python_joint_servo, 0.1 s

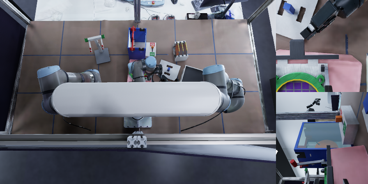R joints 2 -88 108 -156 -39 -90, 349 -205 110, 78 63 0, 0 1 -100, 43. L joints -19 -155 -97 -63 -103 15, 298 -98 234, 0 0 -100, -100 2 0, 0. Camera -141 -15 1607, 21 1 -98, -1 -100 -1
right.servo_j([0.028, -1.543, 1.883, -2.718, -0.685, -1.572])
right.gripper.move(0.043)
left.servo_j([-0.324, -2.702, -1.699, -1.100, -1.792, 0.260])
left.gripper.move(0.000)

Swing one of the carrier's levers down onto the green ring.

right.gripper.move(0.042)
left.servo_j([-0.332, -2.653, -1.748, -1.096, -1.796, 0.264])
